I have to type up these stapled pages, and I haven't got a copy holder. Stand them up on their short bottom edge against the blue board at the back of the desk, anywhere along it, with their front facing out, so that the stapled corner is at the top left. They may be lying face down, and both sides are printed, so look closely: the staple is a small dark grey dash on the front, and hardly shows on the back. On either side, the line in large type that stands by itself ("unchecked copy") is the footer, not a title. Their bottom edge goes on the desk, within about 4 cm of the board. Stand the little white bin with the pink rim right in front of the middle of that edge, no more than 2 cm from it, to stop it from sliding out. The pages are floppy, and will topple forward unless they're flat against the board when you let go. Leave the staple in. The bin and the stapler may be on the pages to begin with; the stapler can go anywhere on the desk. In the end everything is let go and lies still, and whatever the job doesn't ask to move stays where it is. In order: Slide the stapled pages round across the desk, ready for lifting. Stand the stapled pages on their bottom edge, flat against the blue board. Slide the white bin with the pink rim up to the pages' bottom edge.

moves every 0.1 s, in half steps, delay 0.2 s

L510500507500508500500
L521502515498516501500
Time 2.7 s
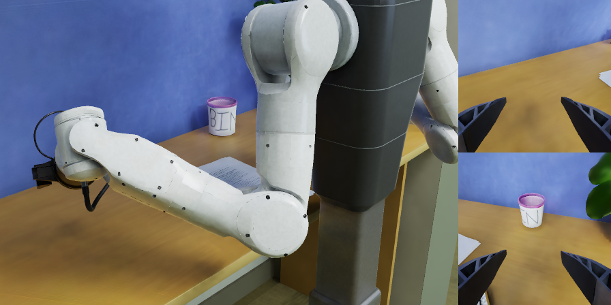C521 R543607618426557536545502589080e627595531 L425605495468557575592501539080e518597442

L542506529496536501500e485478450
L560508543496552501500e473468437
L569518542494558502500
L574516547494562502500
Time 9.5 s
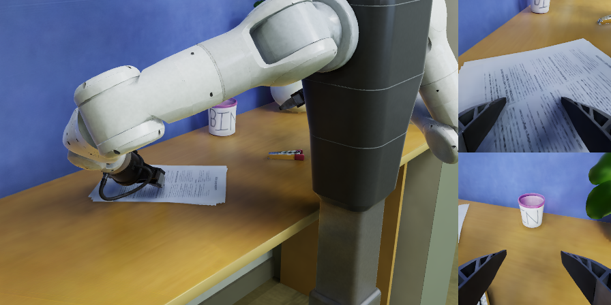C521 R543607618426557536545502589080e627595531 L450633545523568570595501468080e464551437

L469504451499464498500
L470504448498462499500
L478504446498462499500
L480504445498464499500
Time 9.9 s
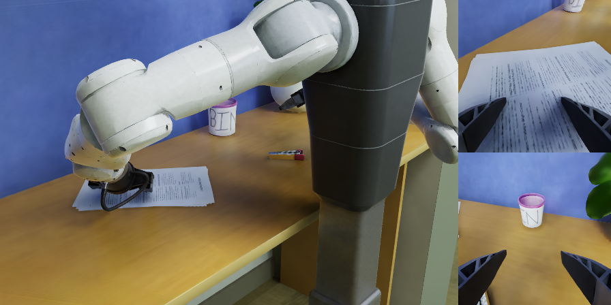C521 R543607618426557536545502589080e627595531 L443633537506567574600500492080e467547429

L486504444499464498500
L489504441499462498500
L495504441499464498500
L498504442498464499500
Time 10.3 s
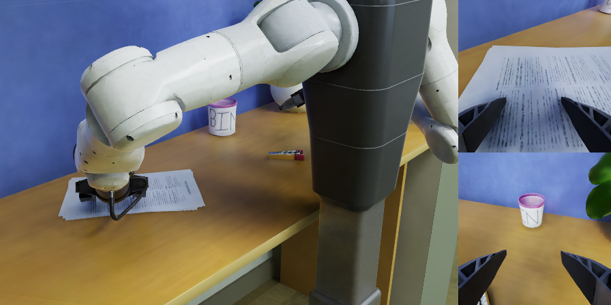C521 R543607618426557536545502589080e627595531 L436633525482568571597500525080e472540421

L501504441498464499500
L506504442499464498500
L509506445499466498500
L513506450499470498500
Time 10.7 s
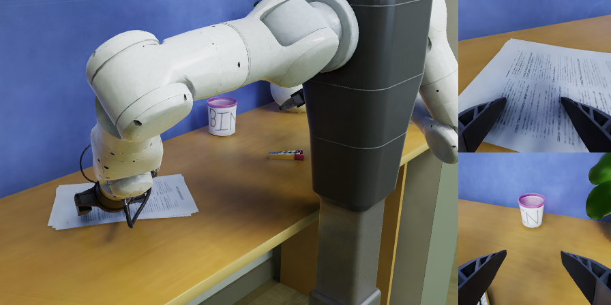C521 R543607618426557536545502589080e627595531 L434633513462567563586501551080e475535417

L513504461499476496500
L514504469499482496500
L510504485499492498500
L507504494
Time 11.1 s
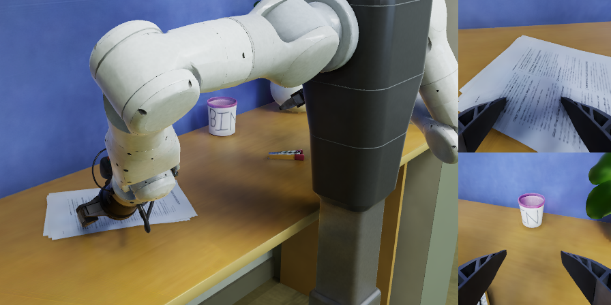C521 R543607618426557536545502589080e627595531 L435633504451568555575500566080e476533415

L506504498
L506504498
L504504499
L504504499
L504504499
L504504499
L504502499
L504502499
L504502499
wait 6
L502486501500514500500
L504470505500530500500
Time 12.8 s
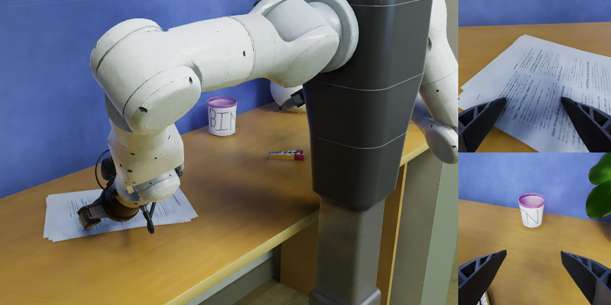C521 R543607618426557536545502589080e627595531 L436633504451568555575500566080e477531415

L493470510501546502500
L483476520502560506500
L478486519502564506500
L479488521502562506500
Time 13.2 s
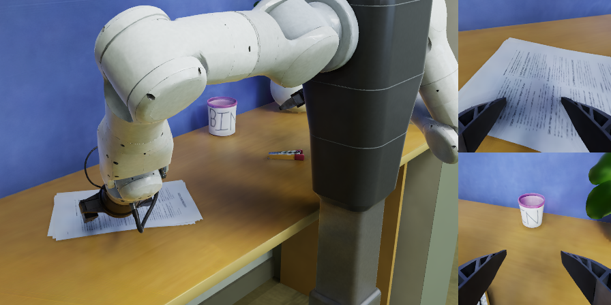C521 R543607618426557536545502589080e627595531 L440630506475569568593498536080e478529414

L480488523502562506500
L482486524504564505500
L478484525504564505500
L479486527504564505500
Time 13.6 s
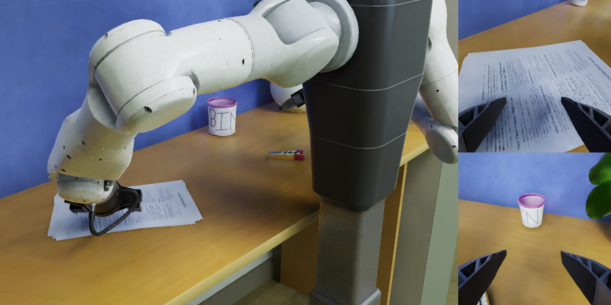C521 R543607618426557536545502589080e627595531 L441630509507569572600498493080e475534417

L479486529506564505500
L481486527503564503500
L478492525504560505500e465566594
L479498527506556505500e470558603
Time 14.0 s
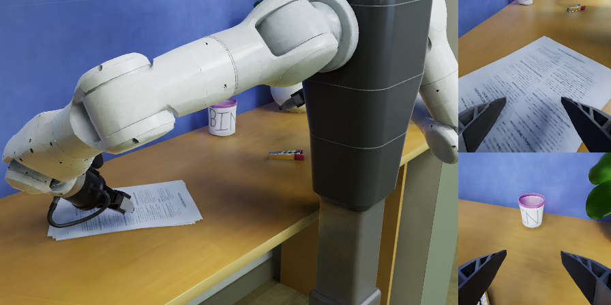C521 R543607618426557536545502589080e627595531 L441630513545568557580497440080e467547431

L485510519504532501500
L483516513503510503500
L487514500
L494510500
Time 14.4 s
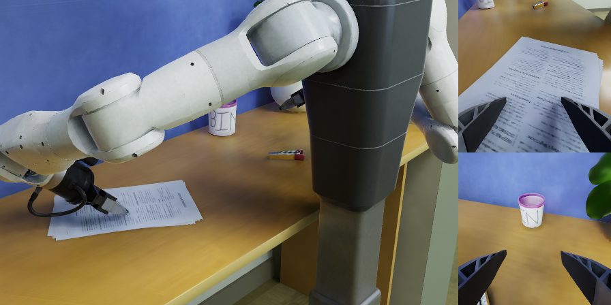C521 R543607618426557536545502589080e627595531 L440632516558568545561499421080e462556446

L494504500
L494504500
L494504500
L494504500
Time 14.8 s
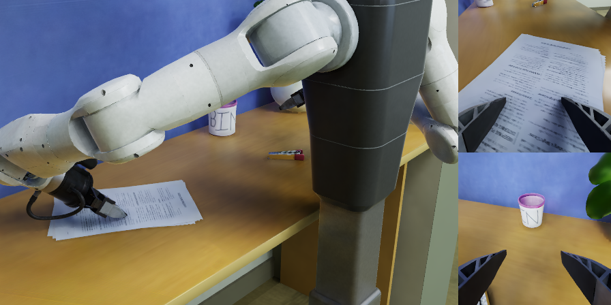C521 R543607618426557536545502589080e627595531 L439633516559567545561499421081e462557447

L494504500
L494504500
L494504500
L494504500
L494504500
L494504500
L494504500
L494504500
L494504500
L490502495501496502500
L485502492501494502500
L478502483499490502500
L472502475499484502500
L466502464499480502500
L467504458499478502500
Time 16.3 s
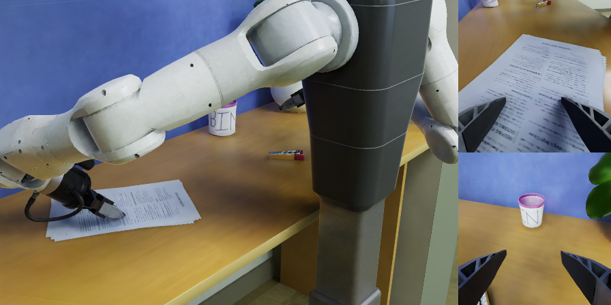C521 R543607618426557536545502589080e627595531 L437633515555567549567500425081e463556444

L468504449499474502500
L470504440497472503500e513470450
L474504433496472501500
L478504431496472501500
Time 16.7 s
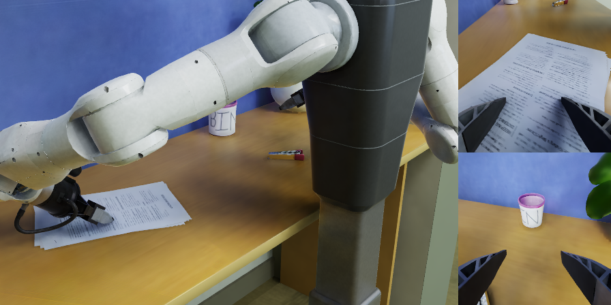C521 R543607618426557536545502589080e627595531 L431633508546567558578501437081e465554438

L485504434498470501500
L490504432498470501500
L499504432496472501500
L505504432496472499500
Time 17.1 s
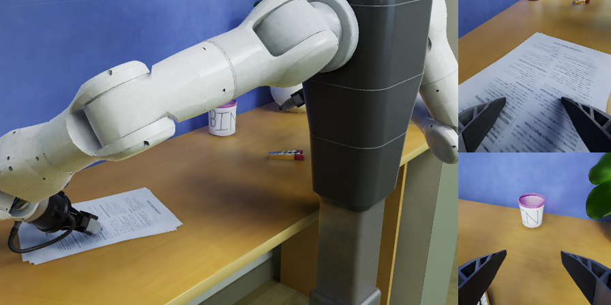C521 R543607618426557536545502589080e627595531 L426633494530567568591501459081e469545426

L511506432498472499500
L516504433498472501500
L525504434496474499500
L529506435498474499500
